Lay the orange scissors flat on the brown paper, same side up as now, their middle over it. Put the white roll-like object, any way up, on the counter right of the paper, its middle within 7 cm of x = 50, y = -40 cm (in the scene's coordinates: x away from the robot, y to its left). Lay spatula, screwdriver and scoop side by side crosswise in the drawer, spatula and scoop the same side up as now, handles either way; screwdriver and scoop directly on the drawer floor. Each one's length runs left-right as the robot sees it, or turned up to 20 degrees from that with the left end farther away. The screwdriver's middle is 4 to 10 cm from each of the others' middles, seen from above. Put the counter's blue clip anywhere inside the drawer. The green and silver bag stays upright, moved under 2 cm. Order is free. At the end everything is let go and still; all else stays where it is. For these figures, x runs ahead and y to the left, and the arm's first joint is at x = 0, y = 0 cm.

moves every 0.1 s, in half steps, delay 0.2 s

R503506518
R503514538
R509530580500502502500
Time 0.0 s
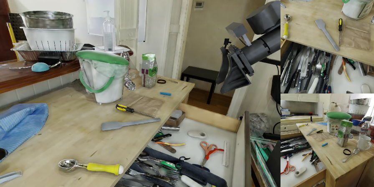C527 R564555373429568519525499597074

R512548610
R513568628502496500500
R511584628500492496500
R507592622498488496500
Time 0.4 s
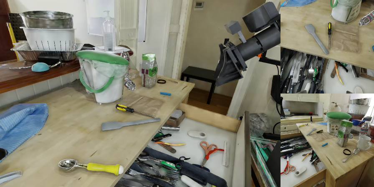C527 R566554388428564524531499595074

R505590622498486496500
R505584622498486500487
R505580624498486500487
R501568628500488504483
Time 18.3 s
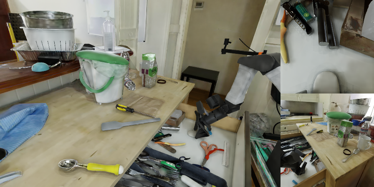C527 R583654433431571516522500598073

hold
hold
R500500498500500500460
R500500498500500500460
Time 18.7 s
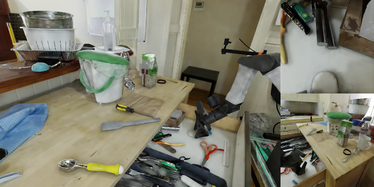C527 R583654434431571516522499597073

R504480498500500500460
R508458498500498500460
R514408501500502500460
R520358505500504500460
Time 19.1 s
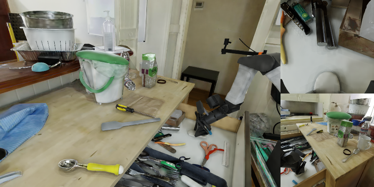C527 R583654434431571516523500597046

R513322526502516500490
R512316542502526500490
R520332543494538498490
R524348541488544496490
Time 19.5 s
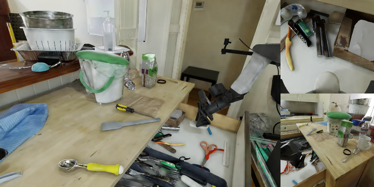C527 R582634436430568521525496597046

R520354545486548495490
R514354550486550497490
R498368556488550496490
R486382559488548496490
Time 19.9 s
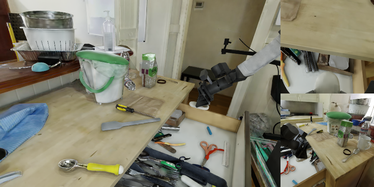C527 R580610447434567534542496591046

R466410565486546497490
R447436570486544497490
R429482575482542495490
R427516575476542491490
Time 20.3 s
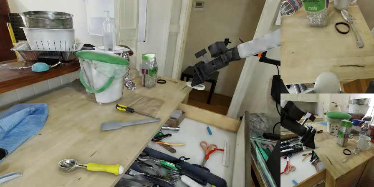C527 R574587463441563550562496578046

R436538566476540489490
R446542560478538489490
R481562527482528489490
R506578502484520489490
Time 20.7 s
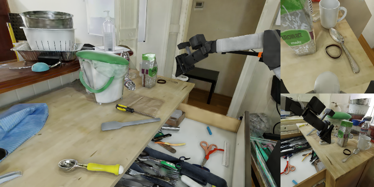C527 R556584480449563558575499567046

R527580481481512487490
R525572485486508491490
R518552489490504492490
R514540491492502494490
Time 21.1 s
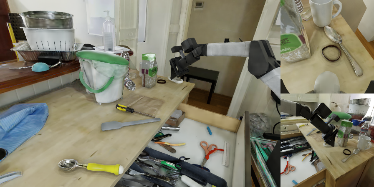C527 R553591483456567560580500560046

R510522498
R510516498
R510516498
R510516498
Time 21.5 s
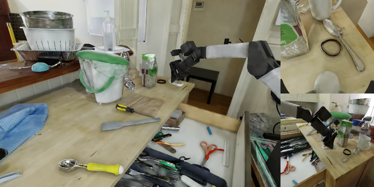C527 R554594482457569558581500559046

R508516498
R508516498
R506512498
R504510498
R502508498
R500504498
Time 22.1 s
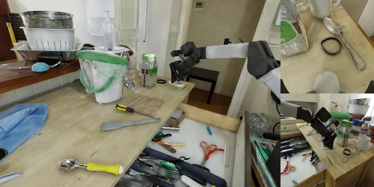C527 R555596482458570558581500559046

hold
hold
hold
hold
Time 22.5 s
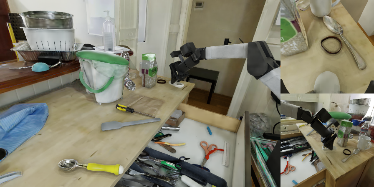C527 R555596481458570558581500559046

R502516498
R502534496
R502540498
R496524504
R491500514508500506490
R487490519510500508490
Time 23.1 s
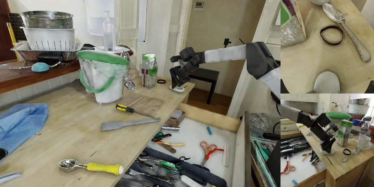C527 R557604479460574554581500559046

R491490514508500506519
R492492510508500506519
R492492508506500504518
R494492508506500504500
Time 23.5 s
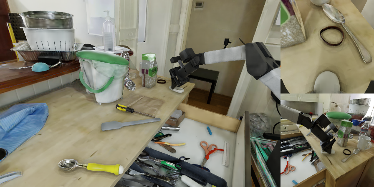C527 R556604480459572556581500559054

R492484510506500504500
R494484510506500504500
R496486506
R498488504
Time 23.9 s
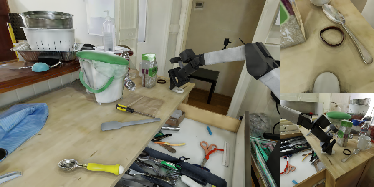C527 R556605480459571556581500559063

R500472500
R502454498
R506408494
R508362490
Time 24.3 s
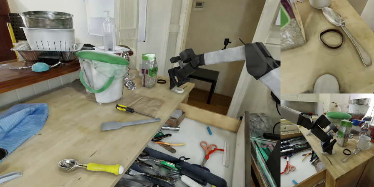C527 R555604481458570557581500559063

R517348467500506502500
R528356441500514500500
R548412392494528498500
R557462358492538498500
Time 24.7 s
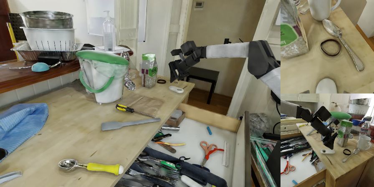C527 R555591481458569559582500558063

R552498342492546498500
R538502354500550504500
R533498375506552510500
R534492385510554512500
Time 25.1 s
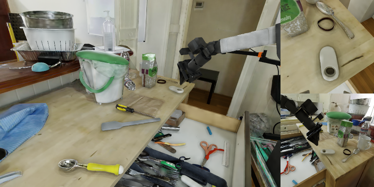C527 R565590458473575560590498544063

R530496395513554514500
R524504397513552514500
R520524397510548512500
R518538397508544510500
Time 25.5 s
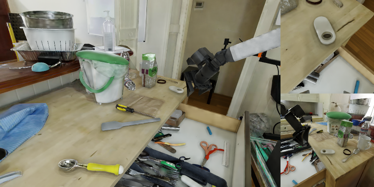C527 R571596435488576564597496522063

R512550401506542510500
R508556404506540512500
R506560404506540512500
R510574400504538508500
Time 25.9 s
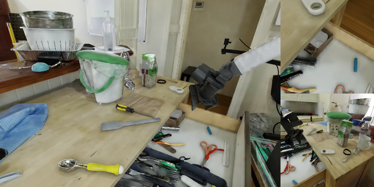C527 R573605417500575566600496505063

R516590397500538502500
R528600393498538498500
R534600391496538496500
R536596391498538496500
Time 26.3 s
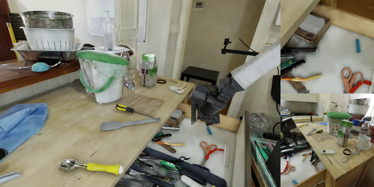C527 R571617401505573568599503490063

R534582403498534496500
R529568417498532496500
R518540443500526498500
R504524460498522502500
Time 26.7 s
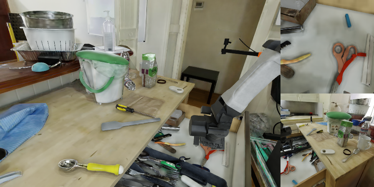C527 R574633383516574566597500477063

R505508476496516500500
R507502484496510498500
R510500488494506494500
R509502486494504494500
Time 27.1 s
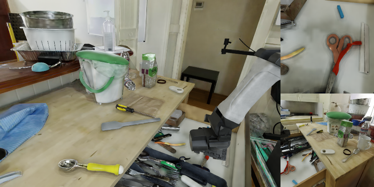C527 R574637379519573566595504468063

R509502486494502492500
R507502486494502492500
R508502488494500492500
R508502490494500494500
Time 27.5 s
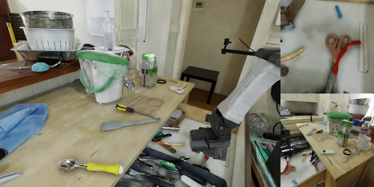C527 R574637379520573565594504466063

R508500494
R504500496
hold
hold
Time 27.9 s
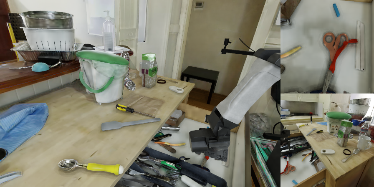C527 R576637377523574563594500466063

R496500500
R496500502
R496500502
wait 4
R502508512500504502500
R509514522500510502500
R524532545500520502500
R537546567500530502500
R543550578500534504500
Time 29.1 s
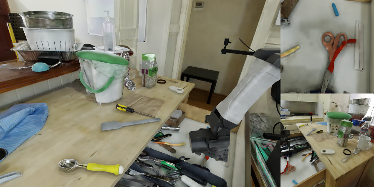C527 R577638378525574563594499465063

R543546574502532504500
R530544555502520506500
R522548539502510506500
R515544525502504506500
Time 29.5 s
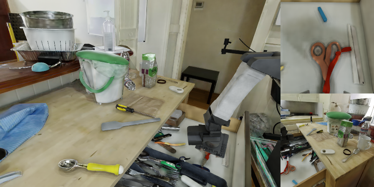C527 R583645389536574557586497450063

R513540518
R509530514
R506524512
R508518510
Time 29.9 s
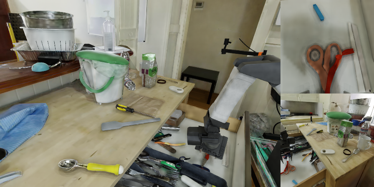C527 R585651392536574556585499447063

R508516510
R508510510
R510508510
R510506510
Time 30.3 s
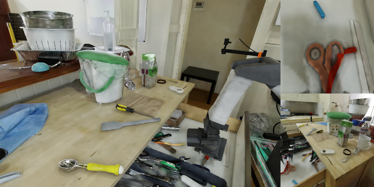C527 R585653392535574557585499447063

R508504510
R510504508
R510504508
R510504508
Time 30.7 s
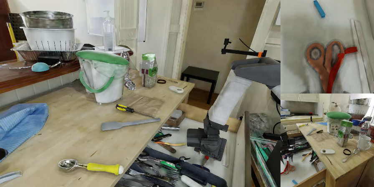C527 R585654392535575557585500447063

R510504504
R508502502
hold
hold
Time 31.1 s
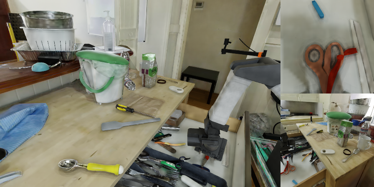C527 R586654393536575556584500446063

R498498502
R500498502
R500498502
hold
R498498502500500500460
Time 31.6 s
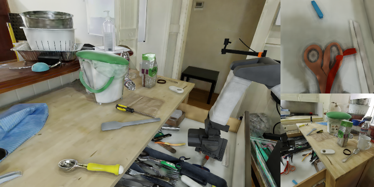C527 R586654393536574556585500447063

R498498500500500500460
R502478506500500500460
R504458510500500500471
R507410520500496500487
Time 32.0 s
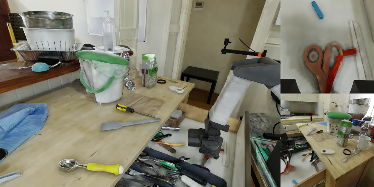C527 R586654393536574557585500447021

R497364532502494502488
R471330539502478504488
R457324538502464502490
R455332530502450494490
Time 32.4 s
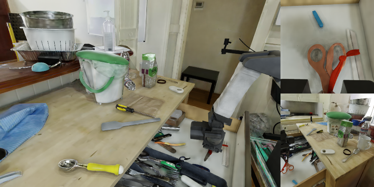C527 R587644396534575557585501448012

R455340522500442488490
R447340524499436486490
R437332526500434490490
R427336531500432492490
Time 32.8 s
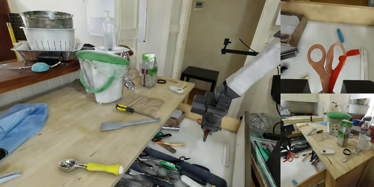C527 R578621401518574564595504469012

R425346529498430492490
R417370529496426492490
R413388529496422492490
R399408536496418494490
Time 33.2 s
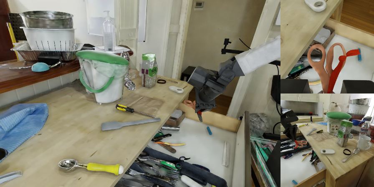C527 R565598408499572569600502500012

R384424542496416496490
R364454553496414498490
R354480556496410498490
R348496558496408498490
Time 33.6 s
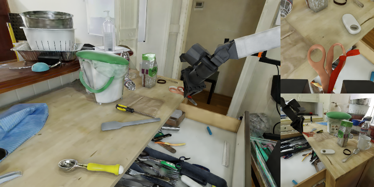C527 R551585416477573565594499534012

R344494558498406500490
R358500547498414502490
R381512533496420500490
R434538505494440496490
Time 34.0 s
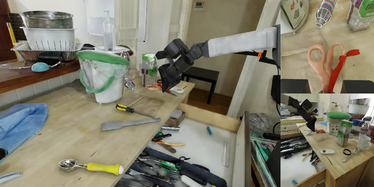C527 R527586430455573552574498567012

R471562487492460494490
R501560474490474492490
R497546478492484498490
R490522488494488504490
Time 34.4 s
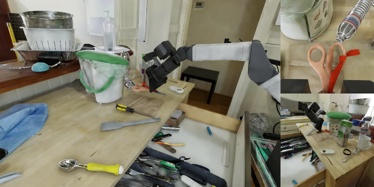C527 R516592435445573540555497583012

R484504495496492508490
R480492497498492510490
R482492497498494508490
R484494497498494508490
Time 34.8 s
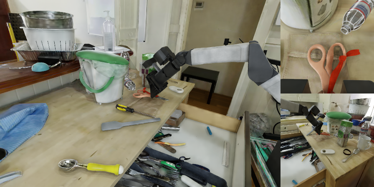C527 R517597433446576536552497585012

R486494497496494508490
R486496497498496506490
R492496498
R496498500
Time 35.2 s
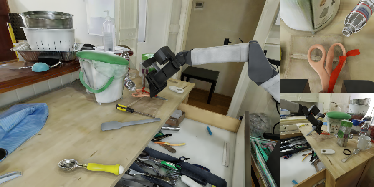C527 R516596433444575535551498586012

hold
R498496502
R498496502
R498496502
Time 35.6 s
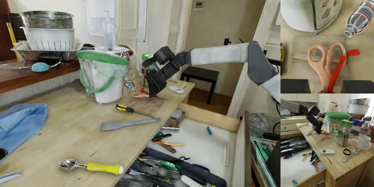C527 R515597432443575534550499587012

R498496502
R498494502
R498492502
R498494502
hold
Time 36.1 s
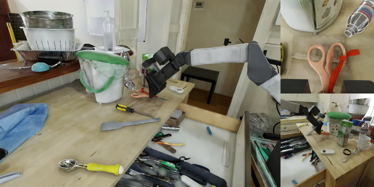C527 R515597432443575534550499587012

hold
hold
hold
R506524500
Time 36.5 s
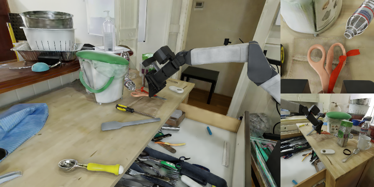C527 R515596433442574534550499587012

R508544498
R508552498
R512550496
R504526500
R500516502
R502514500500500502522
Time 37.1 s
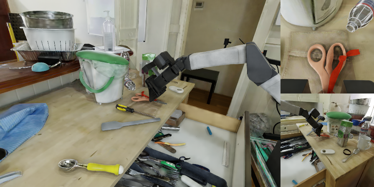C527 R515602432443575534550499587012

R506518498498500500522
R510518496498500498521
R514518495
R516520493496500494500
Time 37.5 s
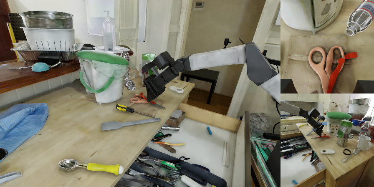C527 R514602433441573535550499586034

R516514493496500494500
R508502496
R508482494
R508460494
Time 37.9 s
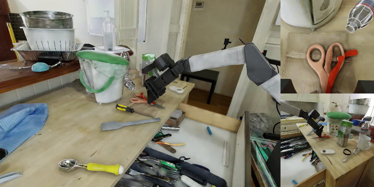C527 R515604433442574535550499586034

R512412490
R516364489
R515344473502486506500
R520346455502472510500
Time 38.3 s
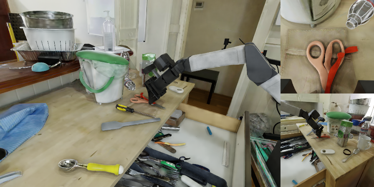C527 R516603432444576533550499586034

R533390421502450510500
R538434398502434510500
R534470387502424512500
R516476389505418520500
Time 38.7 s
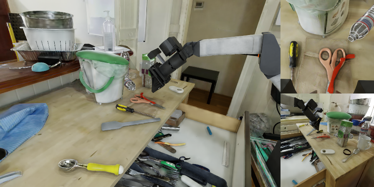C527 R520585426437573526539501592034

R502466392507416528505
R496450392509414532505
R468454405511428532500
R445466416511440528500
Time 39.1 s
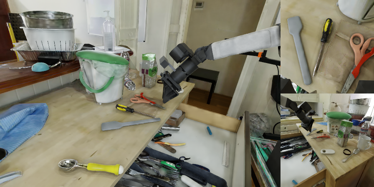C527 R528590410432574498504506600037

R419490431511458520500
R410512441508472510500
R419520465506484506500
R437522482506492504500
